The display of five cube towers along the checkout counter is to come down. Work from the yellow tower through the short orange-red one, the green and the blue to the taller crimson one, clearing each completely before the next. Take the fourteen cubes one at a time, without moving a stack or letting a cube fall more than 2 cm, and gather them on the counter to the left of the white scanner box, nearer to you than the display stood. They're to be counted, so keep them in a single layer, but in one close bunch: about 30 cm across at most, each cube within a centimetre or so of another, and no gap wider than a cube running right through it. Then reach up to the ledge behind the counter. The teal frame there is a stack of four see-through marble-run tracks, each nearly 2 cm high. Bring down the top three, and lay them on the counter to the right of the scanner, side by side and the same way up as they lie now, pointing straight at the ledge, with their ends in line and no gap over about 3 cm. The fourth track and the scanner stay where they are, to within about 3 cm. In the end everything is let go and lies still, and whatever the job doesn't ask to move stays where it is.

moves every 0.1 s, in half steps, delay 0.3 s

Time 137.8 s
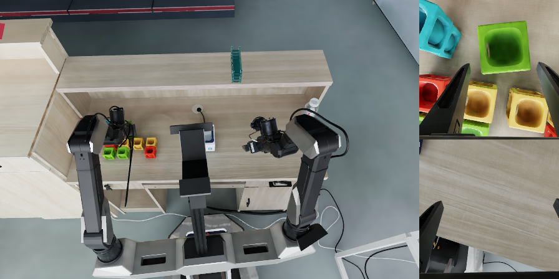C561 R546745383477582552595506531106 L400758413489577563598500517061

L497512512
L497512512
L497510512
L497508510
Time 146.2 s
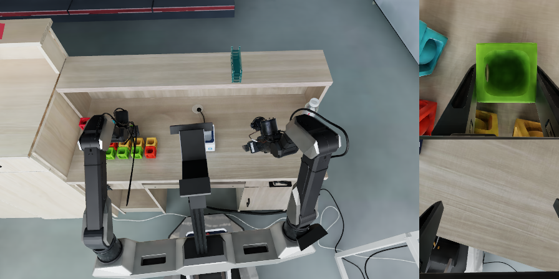C561 R546745383477582552595506531106 L399774419489581557598499521044

hold
L500474500
L500448500500502500490
L504412496502506500490
L508392495504508500490
L520416471504508500490
L534454450502508500490
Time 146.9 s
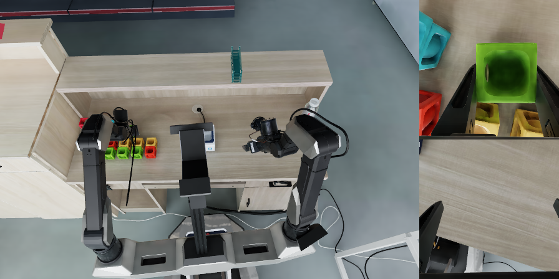C561 R546745383477582552595506531106 L399769417489583555598500520044

L536484445498506500490
L539498443496506500490
L541500441500508500490
L545502435500508500490
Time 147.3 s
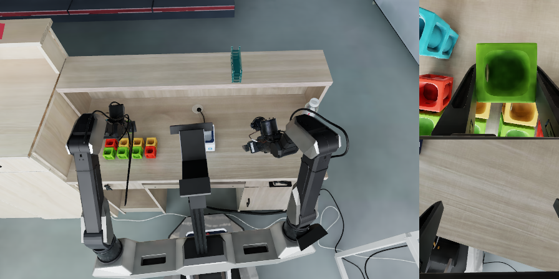C561 R546745383477582552595506531106 L402755411492581558599499515044

L530502454
L529502456500504500490
L536500449502506500490
L545502433500508500490
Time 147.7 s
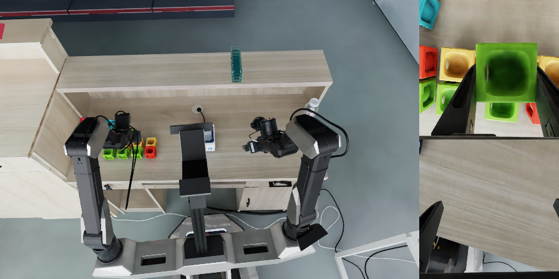C561 R546745383477582552595506531106 L410756400494582557599500510044

L532502454
L529502456500506498490
L534502448502506498490
L543506433500508500490
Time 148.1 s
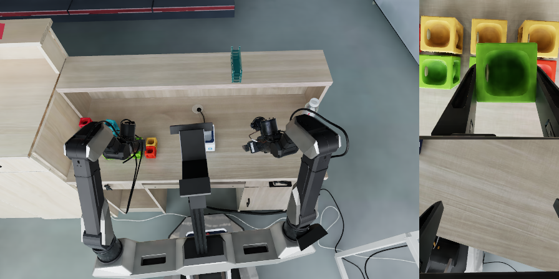C561 R546745383477582552595506531106 L417757389496582557600500506044

L532506454
L522512474
L515520483500502500490
L520532477
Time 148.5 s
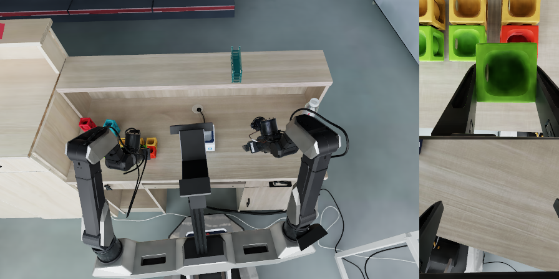C561 R546745383477582552595506531106 L422758380498582557600500503044

L518538473498504500490
L513540487
L504540496
L502534502
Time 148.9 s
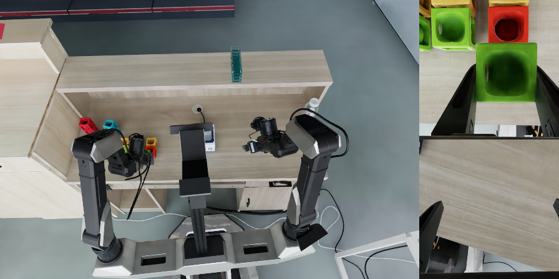C561 R546745383477582552595506531106 L426762377499581558600500501044

L502520502
L502516502
L502516504
L500518504
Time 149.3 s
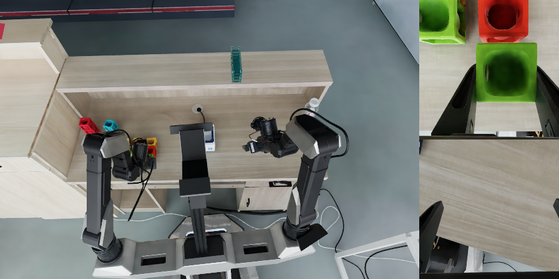C561 R546745383477582552595506531106 L427769376500582558600500501044

L500516504
L502514506
L502514506
L502512504
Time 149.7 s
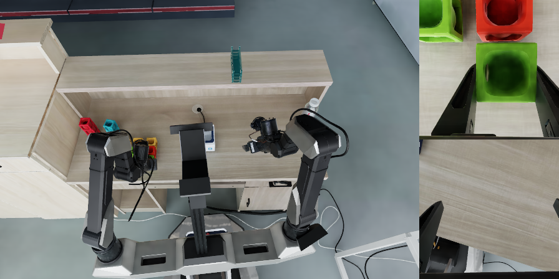C561 R546745383477582552595506531106 L427772376500582558600500501044

L500506504
hold
hold
hold
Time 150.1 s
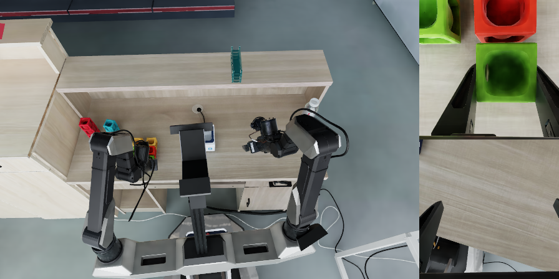C561 R546745383477582552595506531106 L427774377500581558600499501044

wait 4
L500502498498500500514
L500502498498500500508
L500474496
L502442500
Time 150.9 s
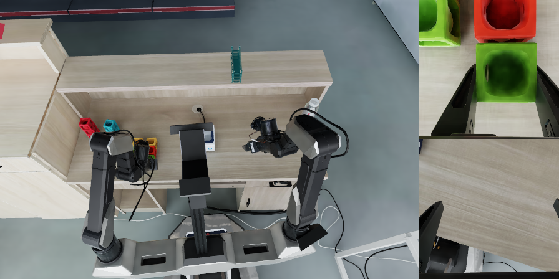C561 R546745383477582552595506531106 L427774377500581558600499501045

L487410513506502498505
L474398522508504499505
L453424536508502501511
L442454548508502499509
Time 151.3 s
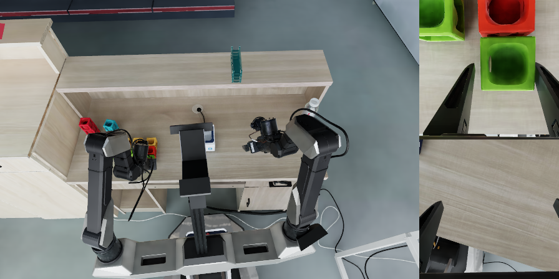C561 R546745383477582552595506531106 L426769376500583556600500499053

L434476547504502500505
L454484530
L455484535506500500500
L449490538506504498500
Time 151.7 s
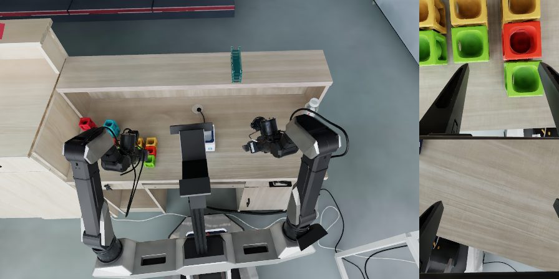C561 R546745383477582552595506531106 L418758382503581558600500495064

L432488547506502500500
L451494532
L453492534504500500500
L447492540504504498500
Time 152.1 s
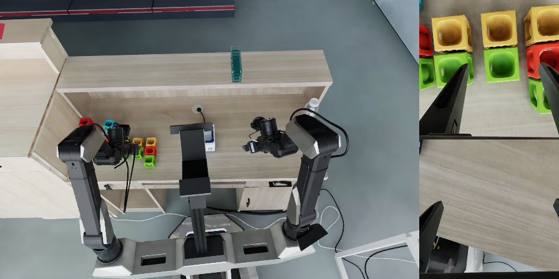C561 R546745383477582552595506531106 L409755389505580560600500492064

L430492547504502500500
L449492534
L453492534504502500500
L449492540504506500500
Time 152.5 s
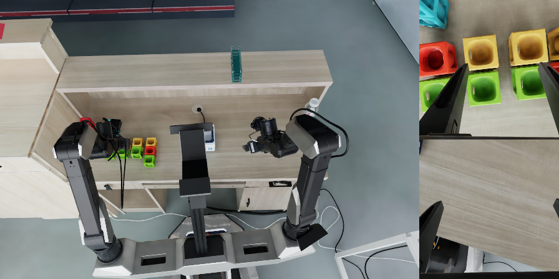C561 R546745383477582552595506531106 L399755396507579561599499489064

L436492543504502500500
L449492534504500500500
L462492529504502500500
L468494524
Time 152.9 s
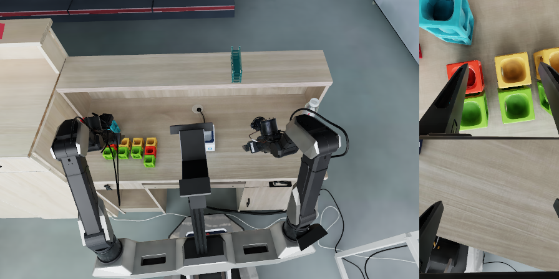C561 R546745383477582552595506531106 L389754403509578562599499486064

L470494522
L475494518502502502500
L481494517
L485496513
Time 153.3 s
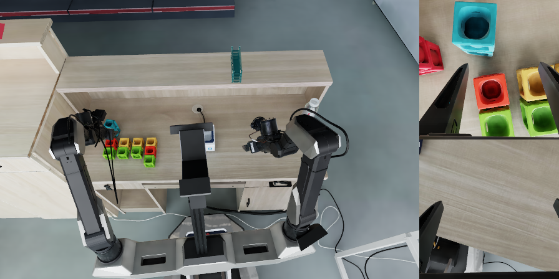C561 R546745383477582552595506531106 L381753408510577563599499485064

L487496511
L487496511
L487494511
L487496509
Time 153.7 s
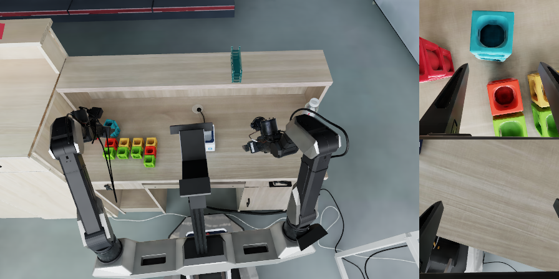C561 R546745383477582552595506531106 L378753410510577563599500484064

L494496506
L498496504
L500496502
L500496502
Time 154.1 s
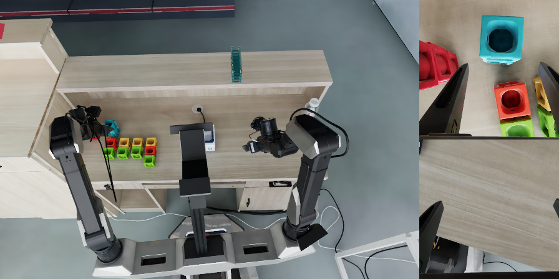C561 R546745383477582552595506531106 L376753412510577563599500484064

L502496502
hold
L500496502
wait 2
L503514512
L506528525
L505528518
L507526517
